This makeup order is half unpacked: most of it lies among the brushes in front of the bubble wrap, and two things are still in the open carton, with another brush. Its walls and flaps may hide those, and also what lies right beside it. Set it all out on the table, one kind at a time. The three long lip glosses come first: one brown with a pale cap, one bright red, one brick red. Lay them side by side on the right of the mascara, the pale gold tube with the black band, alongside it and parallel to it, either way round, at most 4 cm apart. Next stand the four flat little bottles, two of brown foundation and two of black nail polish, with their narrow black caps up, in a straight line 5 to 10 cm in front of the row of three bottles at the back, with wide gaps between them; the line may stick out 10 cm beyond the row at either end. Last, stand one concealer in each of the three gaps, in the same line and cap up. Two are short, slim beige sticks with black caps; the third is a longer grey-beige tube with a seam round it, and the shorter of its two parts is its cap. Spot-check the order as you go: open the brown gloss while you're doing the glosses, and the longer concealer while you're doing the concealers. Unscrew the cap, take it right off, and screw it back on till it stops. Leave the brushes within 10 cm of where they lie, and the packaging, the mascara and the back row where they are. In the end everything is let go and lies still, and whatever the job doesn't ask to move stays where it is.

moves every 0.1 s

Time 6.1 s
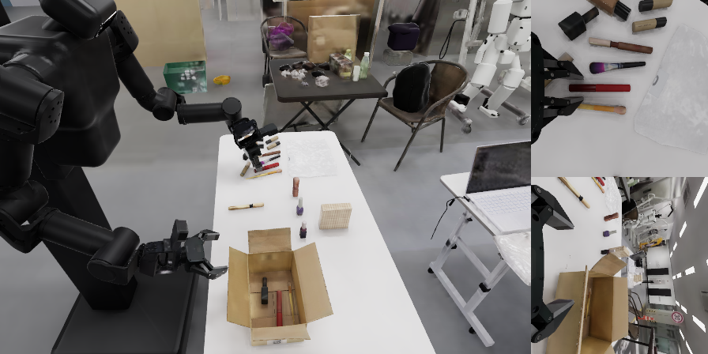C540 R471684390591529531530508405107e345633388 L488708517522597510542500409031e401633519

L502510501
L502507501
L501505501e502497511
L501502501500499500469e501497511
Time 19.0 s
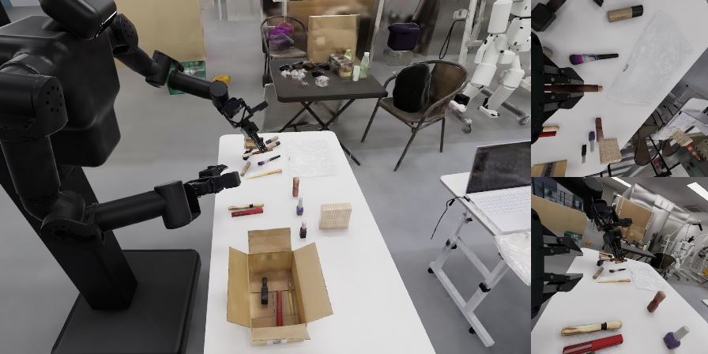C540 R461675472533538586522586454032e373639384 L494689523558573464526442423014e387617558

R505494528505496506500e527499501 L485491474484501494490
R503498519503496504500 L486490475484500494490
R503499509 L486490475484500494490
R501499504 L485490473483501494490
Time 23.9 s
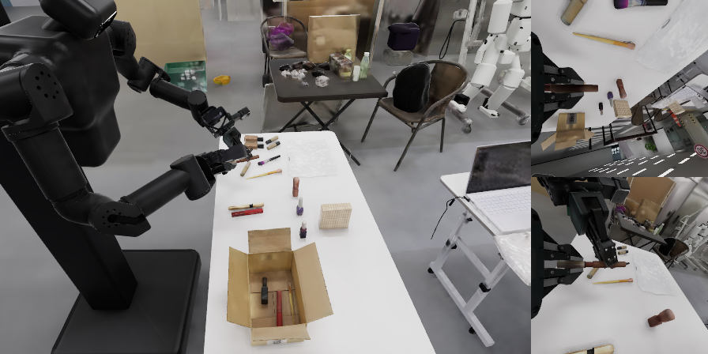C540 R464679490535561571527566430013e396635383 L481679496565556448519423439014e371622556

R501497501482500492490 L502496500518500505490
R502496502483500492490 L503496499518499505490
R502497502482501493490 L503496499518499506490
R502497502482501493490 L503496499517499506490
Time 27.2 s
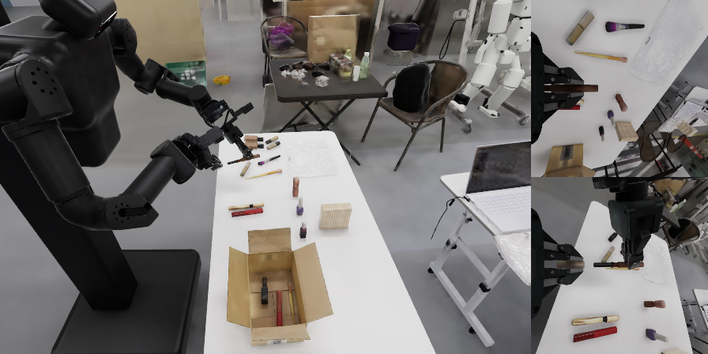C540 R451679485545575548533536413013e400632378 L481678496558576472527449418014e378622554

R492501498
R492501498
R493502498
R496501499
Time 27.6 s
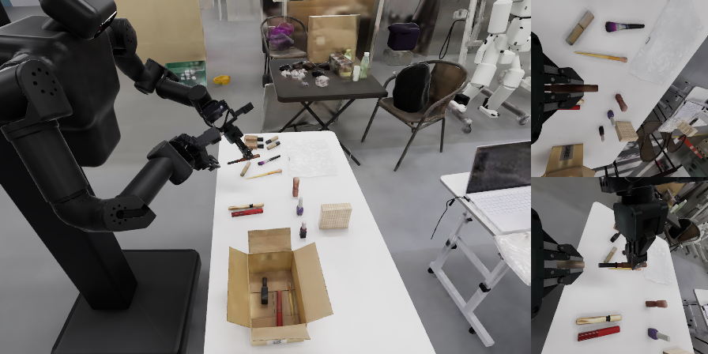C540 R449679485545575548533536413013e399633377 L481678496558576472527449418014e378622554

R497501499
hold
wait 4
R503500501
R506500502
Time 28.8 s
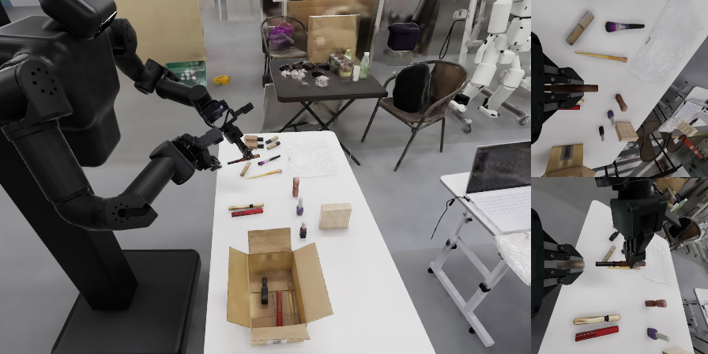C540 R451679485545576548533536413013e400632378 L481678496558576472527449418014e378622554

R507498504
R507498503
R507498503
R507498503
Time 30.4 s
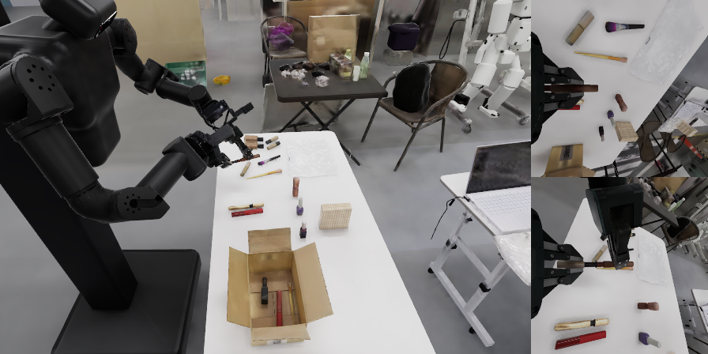C540 R460679489545576548532536413013e407630382 L482678496558576472527449418014e378622554

R507499503e511494501
R506498503
R507498503
R508499503
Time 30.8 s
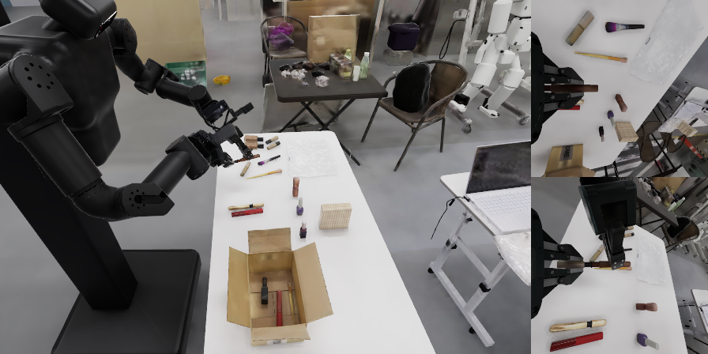C540 R463679489545576548533536413013e410629383 L482678496558576472527449418014e378622554

R507499503
R507498503
R507498503
R506499502
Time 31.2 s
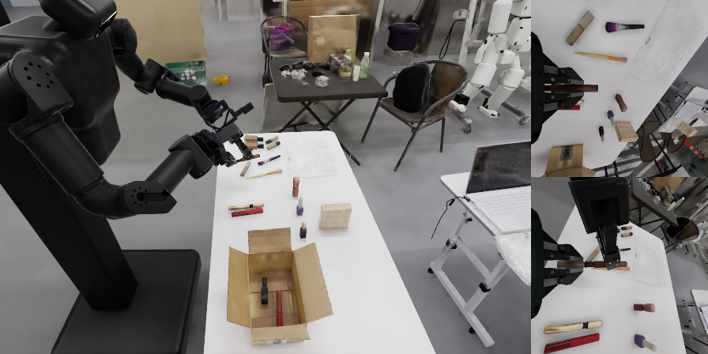C540 R465678490545576548533536413013e411628384 L482678496558576472527449418014e378622554

R504499502
R503499501e506496500
R503499501e506496499
R502498500
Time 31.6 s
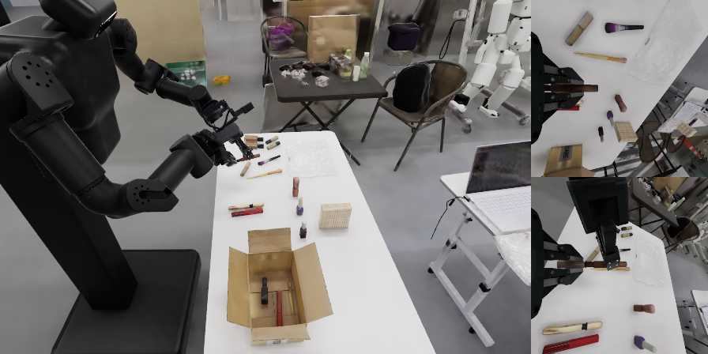C540 R465678491544576548533536413013e412627384 L482678497558576472527449418014e378622554

R502498500
R502499500
R502499500
R502499500
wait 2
R501499500507499502490 L499500499493501498490
R501499500514499505490 L499500499486501495490
R499501499516500506490 L497502500484501495490
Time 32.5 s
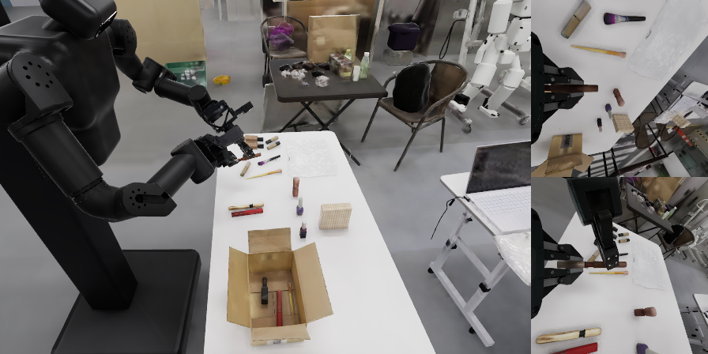C540 R466678491541570558532549419013e411627380 L483677496562568462523438425014e375622555

R498503499515500506490 L496504500484501496490
R498502500515499506490 L496504501484501496490
R498502500516499506490 L497503501484501496490
R498502499516500507490 L497503500484501496490
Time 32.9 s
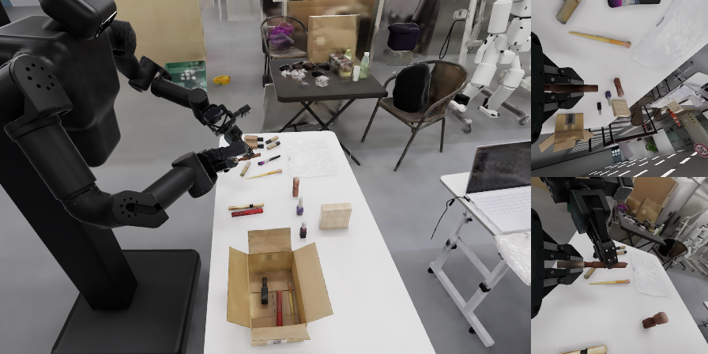C540 R466677491534558574528569433013e408628376 L482677496566552446516420442014e372621556

R498503499516500507490 L497504500484501495490
R498503499515500506490 L497504500484501495490
R498503499515499506490 L497504500485501496490
R499502499516499506490 L498504500485501496490
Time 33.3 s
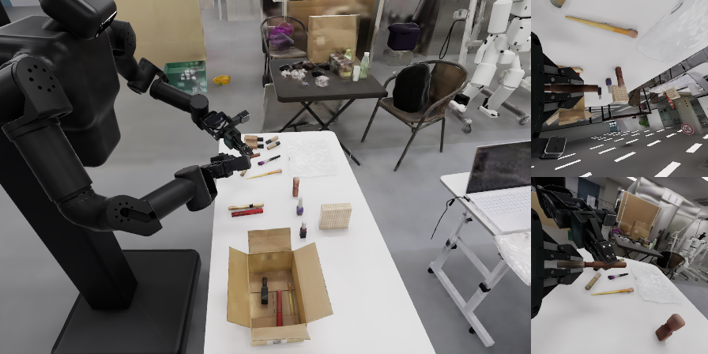C540 R466677491529541587523585453013e406629375 L482677497569532435507407463014e371623554

R500503499515500506490 L498504499485501495490
R500504499515500507490 L499505500485500496490
R500503500515500507490 L499505500484501496490
R498503499508500504490 L500504499491501498490
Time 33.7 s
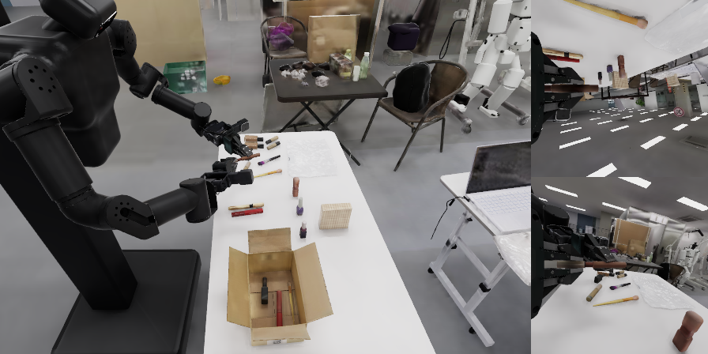C540 R465678490525524594516595472013e405630376 L482677496570511429500401485014e374625551

R494503498 L500504499
R493501498
R494501499
R495501501 L501501502
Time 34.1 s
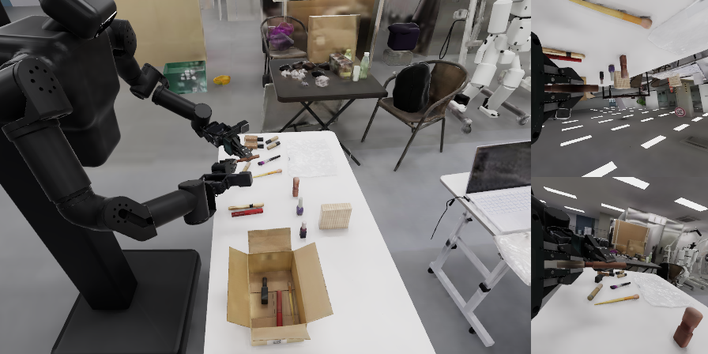C540 R465678490526523594515595472013e404630376 L481677495569511428501401486014e374626550

R496501501 L501501503
R496500501 L501501503
R496500501 L501501502
R496501501 L501501502
R497500502 L501501502
R497500502 L501500502
R497501501 L501500502
R497501501 L501500502
R497500501 L502500502
R498500501 L502500502
R500500502 L502500502
R502500503 L502500502
R502500502 L502499502500499499515
R501499501 L501499501500499499515
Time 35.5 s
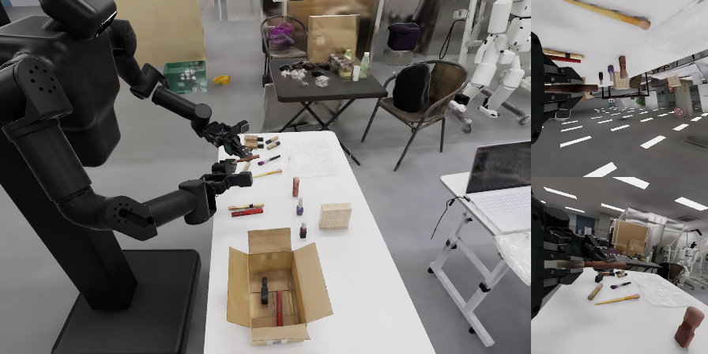C540 R465679490525523594514595472013e404630376 L482678496570511429500401485020e374626550

L500499500500500500513
R503499500 L498501497
R503499500 L498500498
R503499500
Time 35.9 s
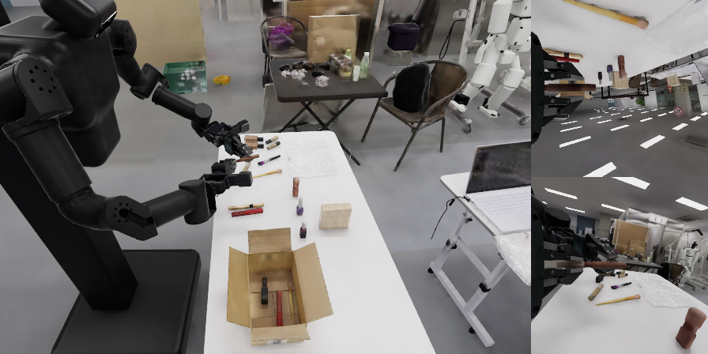C540 R464678490525523594515595473013e404630376 L482677496570511429500401485028e374626550

R502499500
hold
L496500504
L492499508
L487498514
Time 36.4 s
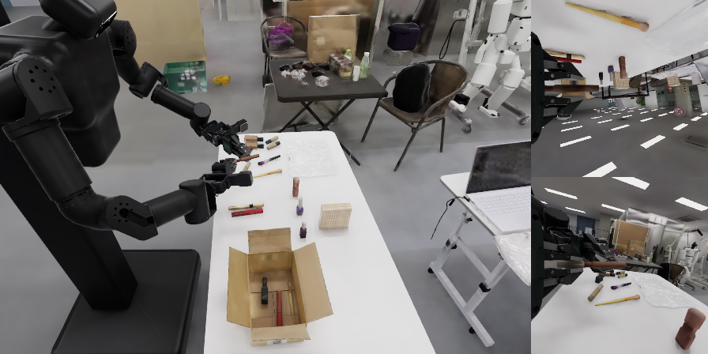C540 R465678490525523594515595473013e404630376 L479677498569511429500401485028e372624552

L483497519502500500500
R501503496497501499490 L485498522508500501500
R501505492493501498490 L489498522513500502500
R501508483487502497490 L495497519516500502500
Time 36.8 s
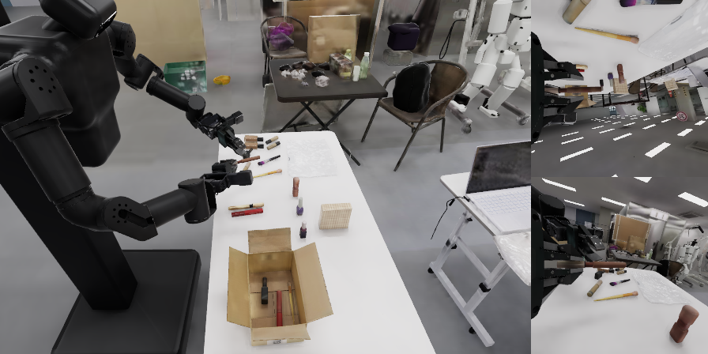C540 R466680488527530591516592465013e404630374 L475676506569522431502404472028e367619558

R501512476483502496490 L499498516517501502500
R500512474482502496490 L501497515518501502500
R501512474482502496490 L503496515519501502500
R501511475482502495490 L502496514518501502500
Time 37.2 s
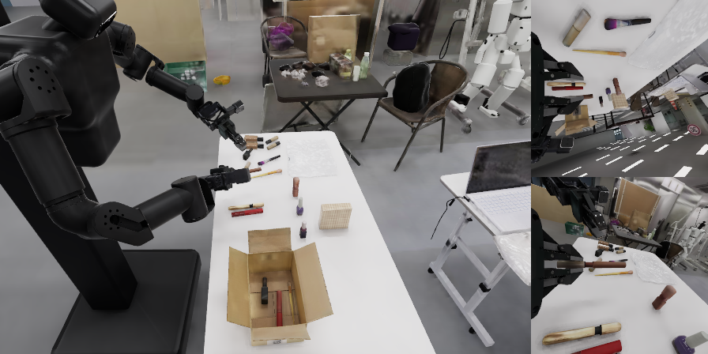C540 R466685477533552579519578441013e403628368 L475676513567542439506415447028e366612564

R501512474482502495490 L502496515518501502500
R501510475482502495490 L502497515518501502500
R502511474482503495490 L503496514518501501500e501490507
R502510475482502495490 L502496514518501502500
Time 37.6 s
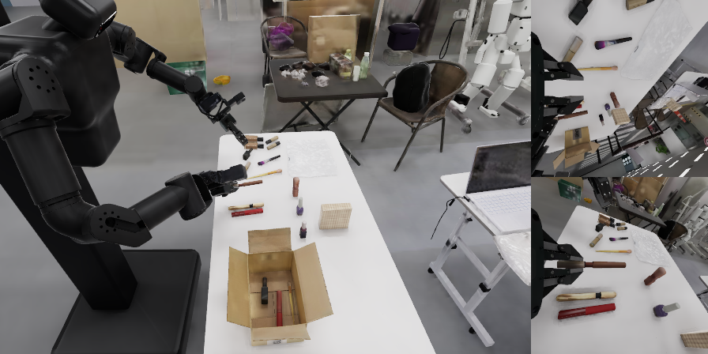C540 R467690466540569560521557421013e403626364 L476676519565560453508433426028e367607568

R502511475482502496490 L502496514518500502500
R502510476482502496490 L503495514519501502500
R502511475481502496490 L503495513518501502500
R502511475482502495490 L504495514518501501500
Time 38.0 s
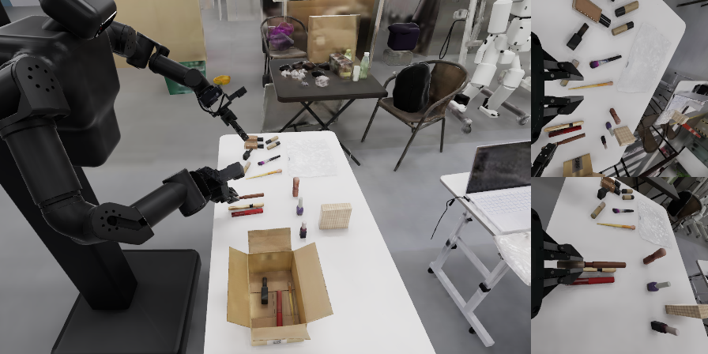C540 R469695455547580537520531407013e404625363 L476675526562573471510456411028e370603571

R502511476482502495490e498503504 L503496513518501502500
R500512476482502496490e498504506 L503496513518501502500
R500511480484502497490 L504495511516502501500
R499509487490501498490 L503496506510501501500
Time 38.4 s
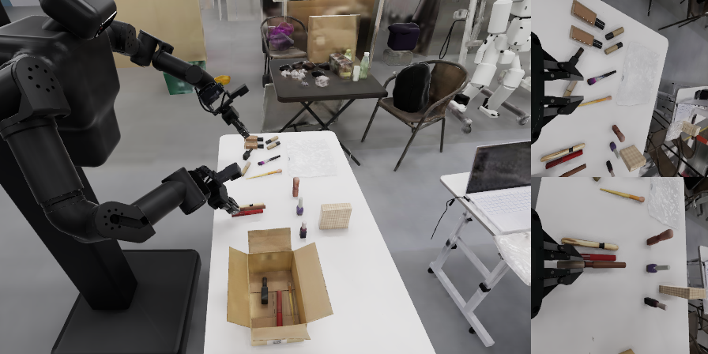C540 R470700446552584516519507402013e404626365 L477674531559580489510479403028e373601572

R500509493494500499490 L504496507510501501500
R501512493494501499490 L503497510513501501500
R500510494495500499490 L503496507511501501500
R499509498 L502497503506500501500
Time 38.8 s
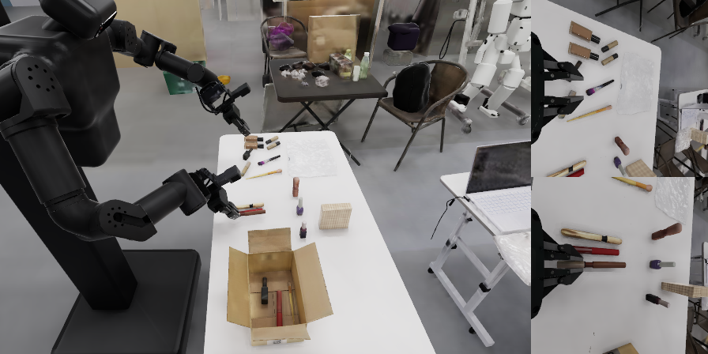C540 R470703444553584510518500402013e404627367 L477673535557582501510495401028e376601571

R500508499 L502498502504500500500
R500508500 L501499502503501500500
R499508500 L501499502503500500500
R499508500 L501499502
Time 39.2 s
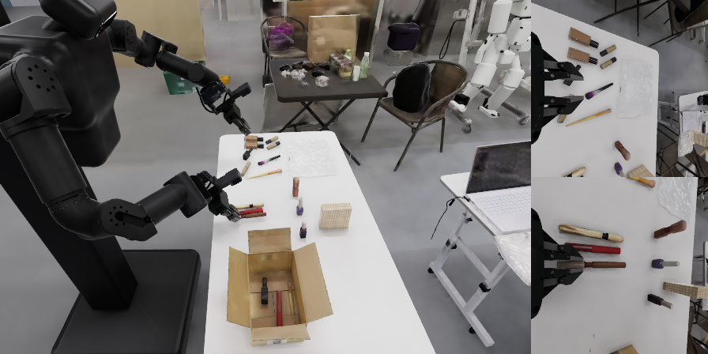C540 R470706443554584509519499402013e404627368 L478673536557582505510499401028e377602571

R498508500
R498506500
R498503500
R498501501
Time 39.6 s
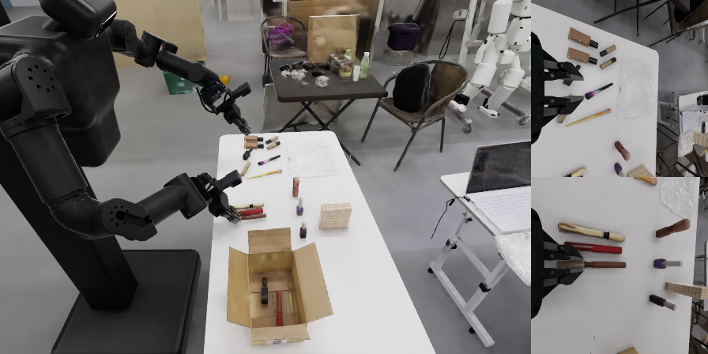C540 R470708443554584509519499402013e404628369 L478673536557582505510499401028e377602571

R498501500
R498501500
R498502500
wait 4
R500501500
R500503500
R500504500
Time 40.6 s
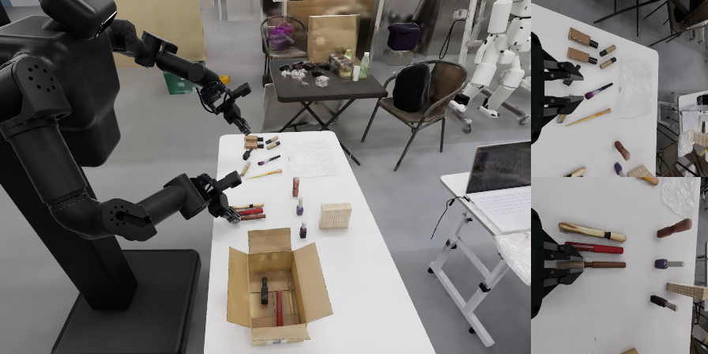C540 R470709443554584510519499402013e404628369 L478672536557582505510499401028e377602571

R500504500
R500503500
R500503500
R500503501
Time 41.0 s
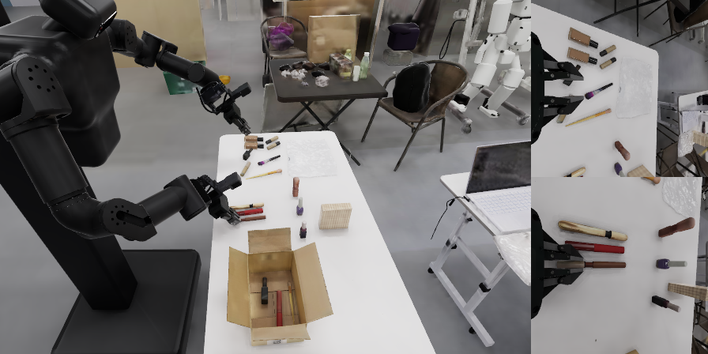C540 R470710443554584509519499402013e404628370 L478672536557582505510499401028e377602571

R500504501
R499504500
R500500500
R500500500
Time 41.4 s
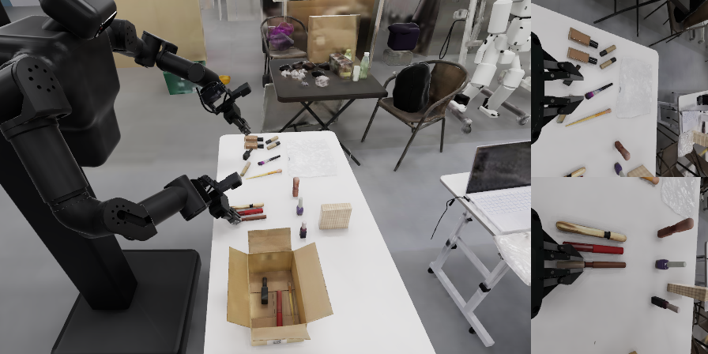C540 R471710444554584510519500402013e404628370 L478672536557582505510499401028e377602571

R500499500
hold
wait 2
R500500499500500500514
R501500499500500499509
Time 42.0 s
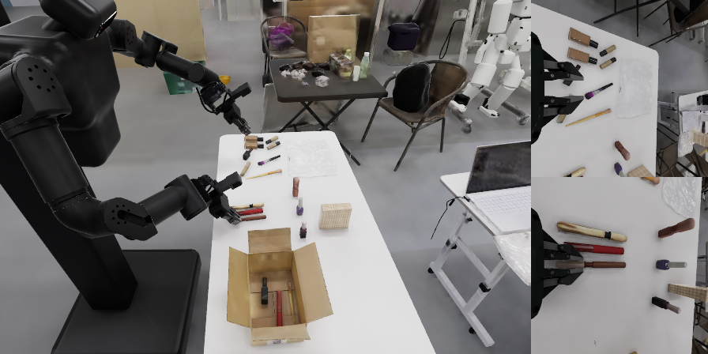C540 R470710444554584510519499402018e404628370 L478672536557582505510499401028e377602571

R501500500500500499506
hold
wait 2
R499494500
R498488500
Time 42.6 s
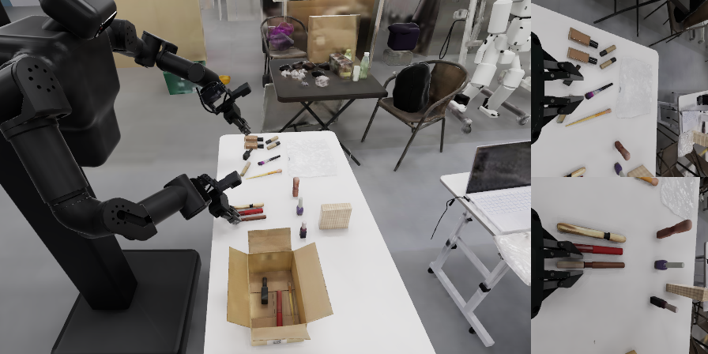C540 R470709444554583510519499402021e404628369 L478672536557582505510499401028e377602571

R497478499
R498470498
R501462495501502500500
R503457490502505500500
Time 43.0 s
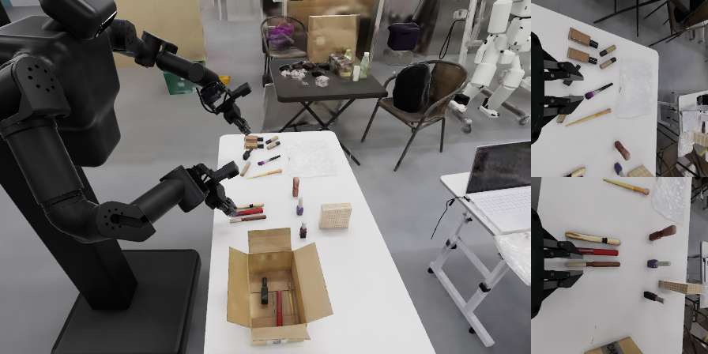C540 R468696443553584509516500401021e404626364 L478672536557582505510499401028e377602571

R507457482503509499500
R509460477503511500500
R510469474503513501509e490498487
R512475474504513500509e488499490
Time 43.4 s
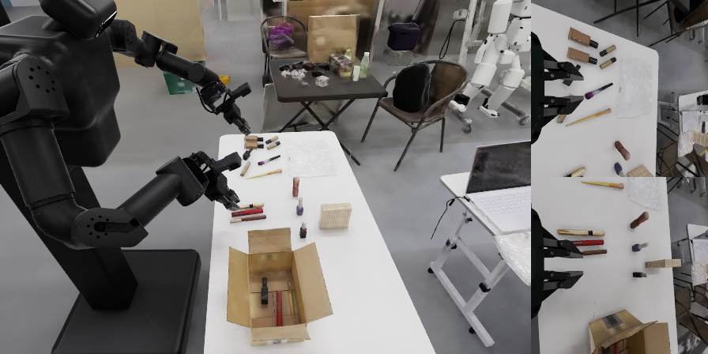C540 R472681434554584504500505400026e402623358 L478672536557582505510499401028e377602571

R509481473504513501506
R510482472503514501500
R511482472503515501500
R511482472504514501500
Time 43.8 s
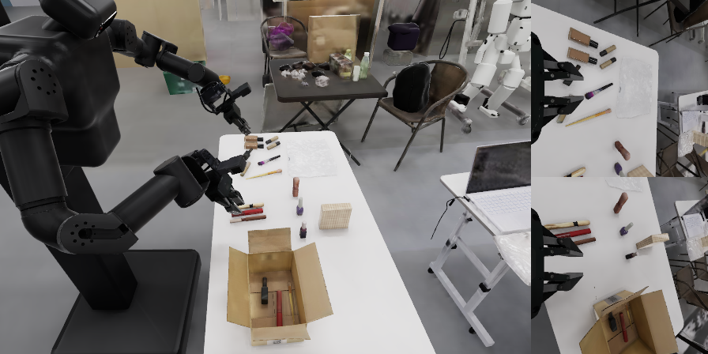C540 R476674423552585498480510403029e399622354 L478672536557582505510499401028e377602571

R512483471504514500500
R512484470503515500500
R511487470503515501500
R512487470504515501500
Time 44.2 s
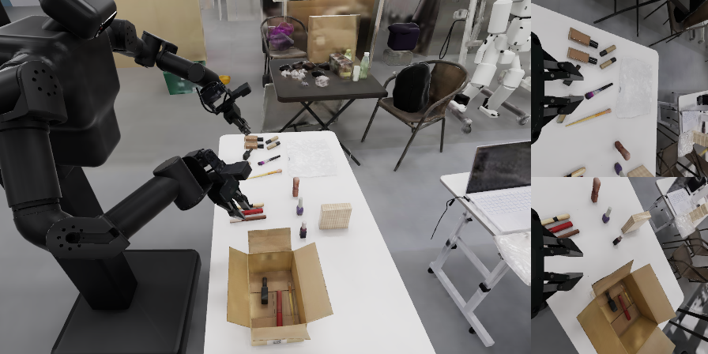C540 R481668411550586491459515410029e398621351 L478672536557582505510500401028e377602571

R512489469504516501500
R512490469504516501500
R511494469504515501500
R511495469503515501500
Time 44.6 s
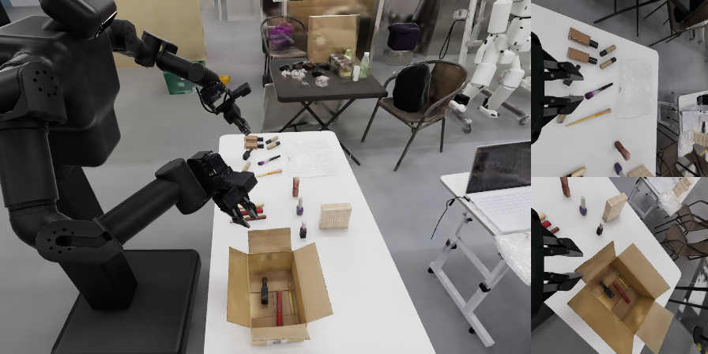C540 R486664399547587486440519422029e397620349 L478672536557582505510500401028e377602571

R511498469503516502500
R512499470504516501500
R512502470504516501500e504496497
R511504470504515501500e505495496
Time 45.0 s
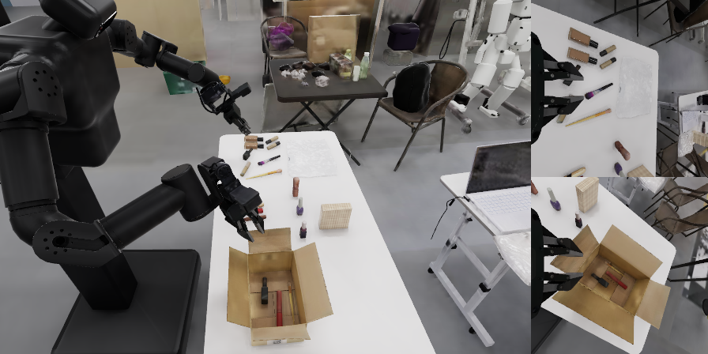C540 R490664387541589481424522439029e397620349 L478672536557582505510500401028e377602571

R512504469503515501500
R513505469503516501500
R513507471504516501500
R512508471504515501500
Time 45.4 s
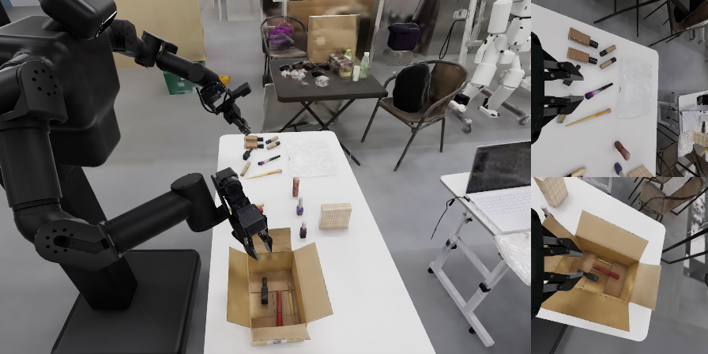C540 R495667374534591477412523459029e400619350 L478672536557582505510500401028e377602571

R513510471504515501500e509497501
R513511471504516501500e511496502
R513511472504515501500
R512511475504513500500
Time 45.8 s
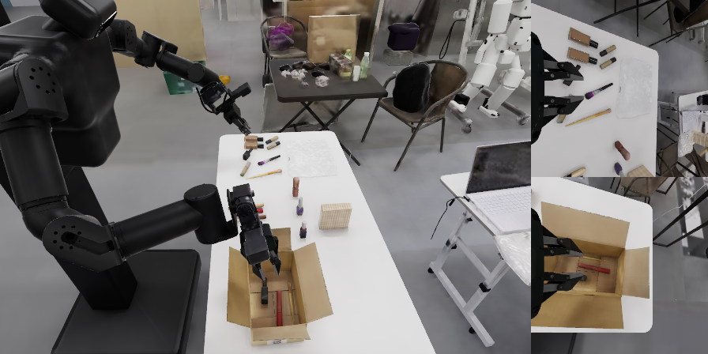C540 R500673362527593476405523480029e403619352 L478672536557582505510500401028e377602571

R508506483502509500500
R506505487502507500500
R507506488502507500500
R506506487502507500500e509494500
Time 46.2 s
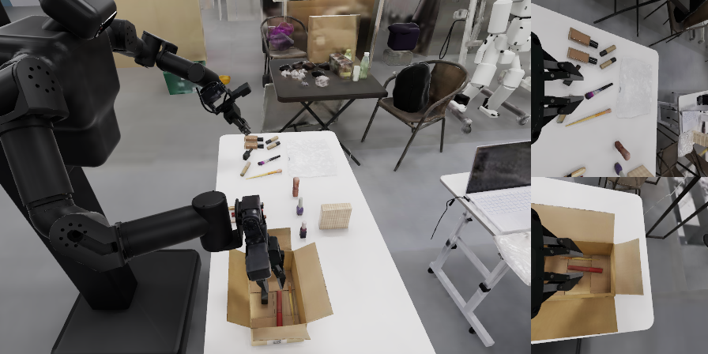C540 R502676356524594476403523492029e406618353 L478672536557582505510500401028e377602571

R506504491502506500500e509493498
R505502490500504500500
R503500494
R502501495501502500500
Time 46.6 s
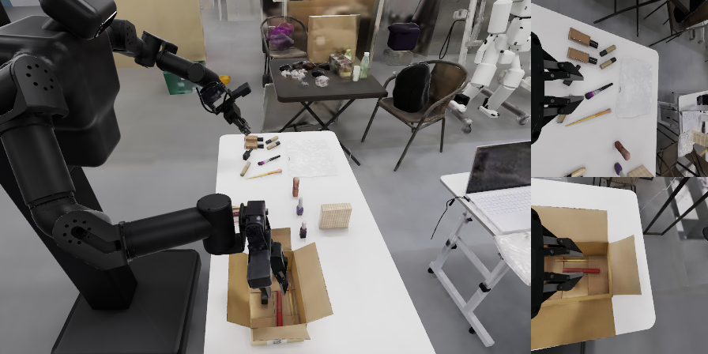C540 R503677354523594476403523497029e408617353 L478672536557582505510500401028e377602571

R503502495501503500500
R504502494501504500500
R504502495501504500500
R503501496e506494497
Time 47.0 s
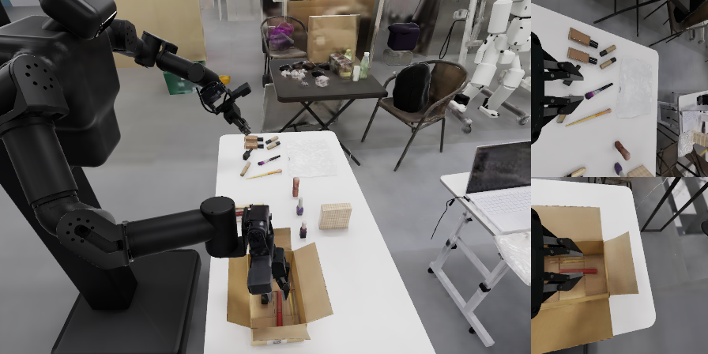C540 R504679352521595476403522502029e409617354 L478672536557582505510500401028e377602571

R502499499e504494496
R502497498
R502498499
hold
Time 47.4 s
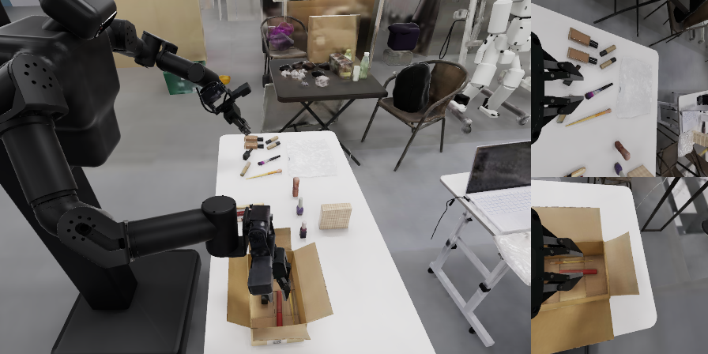C540 R505679351521595476403522502029e410615353 L478672536557582505510500401028e377602571

hold
hold
hold
R500505500 L500504503500501502519
R500510500 L499507507500502503519
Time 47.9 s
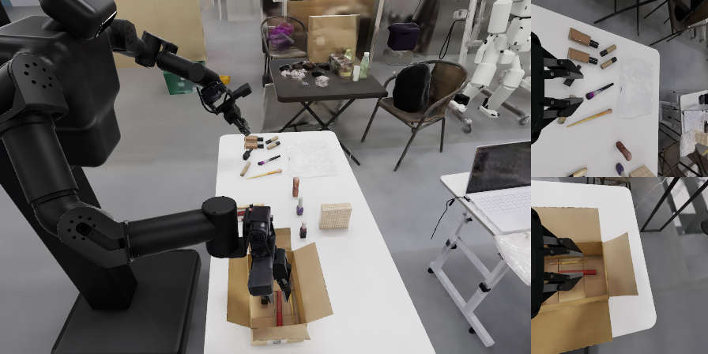C540 R505679351522594475403523502029e410616354 L478673537556583505509500400039e378602571

R500520501 L498513515500502505513
R500528502500499501500 L497519522501503508500
R500532503 L498521526501503509500
R501532503 L499519526500502508500
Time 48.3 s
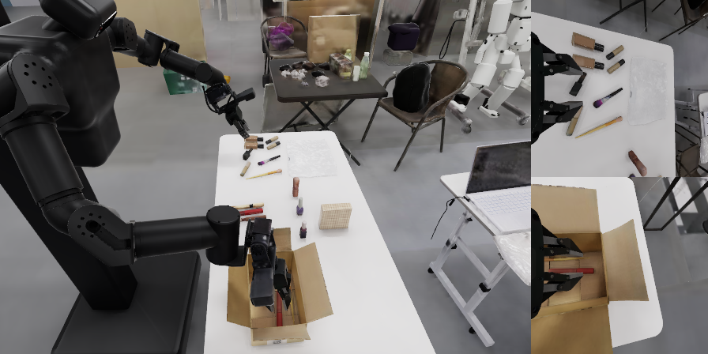C540 R505690351522594475403523502029e412617358 L476682544546589502504500400047e381601571

R500531503501499500500 L499519526500502508500
R500531503 L498520526500503508500
R500527502 L499520525500503508500
R500523503 L499520524500503508500
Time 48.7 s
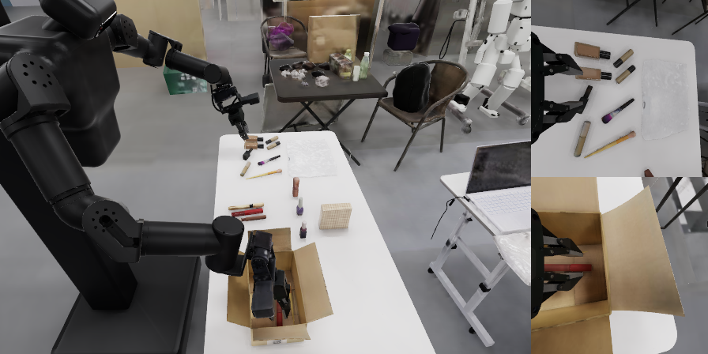C540 R506702351522594476403523501029e414619363 L474690555535594500499500400047e386602570

R501520502 L499519523500503508500
R500519502 L499519523500502508500
R500513502 L500513517500501506500
R500509502 L501508511500501504500
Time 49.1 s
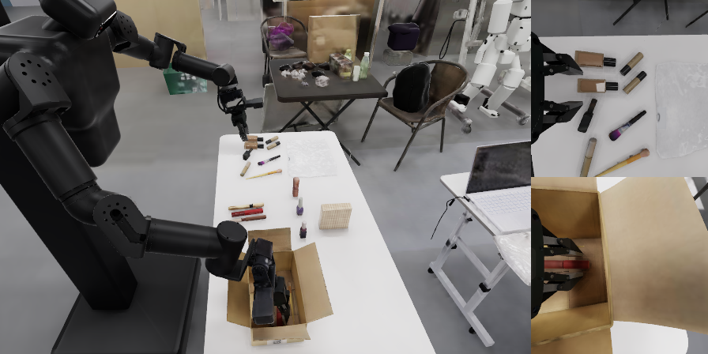C540 R506709351522595476403523501029e417619367 L473697563525597499495500400047e392603568

R501505502500500500470 L501504505
R501502503500500500470
R501500503500500500483
R500500502500500500484
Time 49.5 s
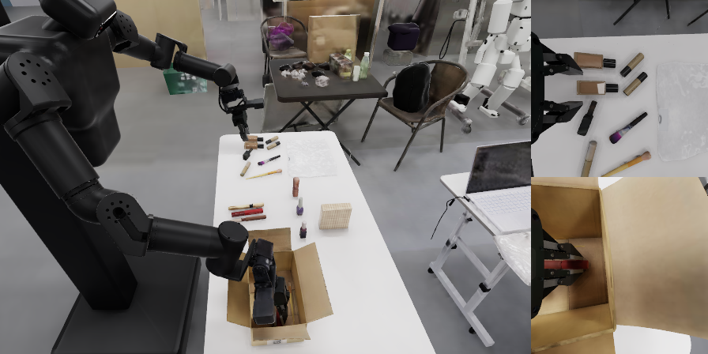C540 R506710351522594475403523501016e418619368 L474698564524597499495500400047e393603567

R500500501500500500484
R500501501500500500484
R500495501
R500489501
R499479499
R497472497
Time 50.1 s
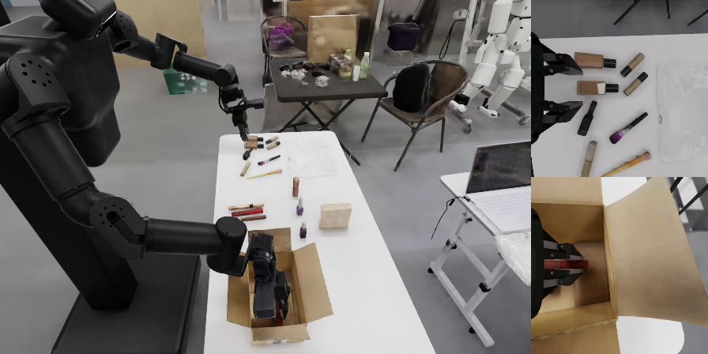C540 R506703352521595476403522501016e416619365 L473698564524597499495500400047e393603567

R498466498
R498465499500499500490
R499475499
R499476504500496500490
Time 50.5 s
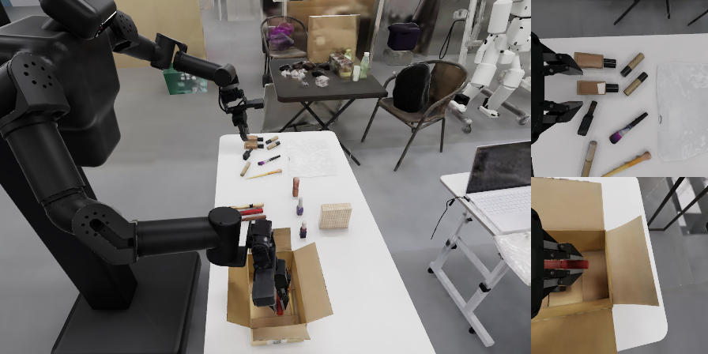C540 R505691353522595476402522499016e412618358 L473698564524597499495500400047e393603567

R496472510499494501490
R497468511499493500490e490498488
R496470515499490500490e491497488
R495472518499489500490
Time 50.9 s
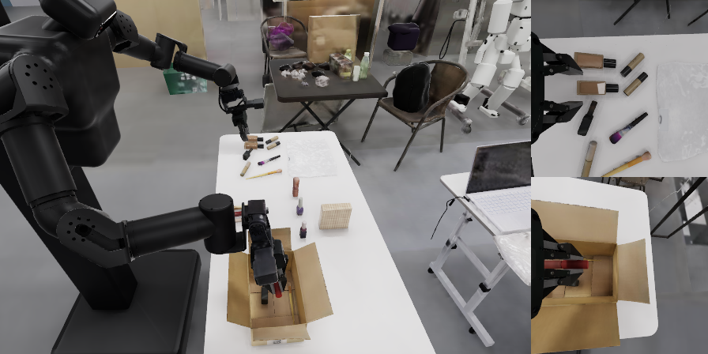C540 R504678359524595478403521487016e409616353 L473698564524597499495500400047e393603567

R497478514499491500490
R496483517499489501490
R494482523498486502490
R495482528498484502490
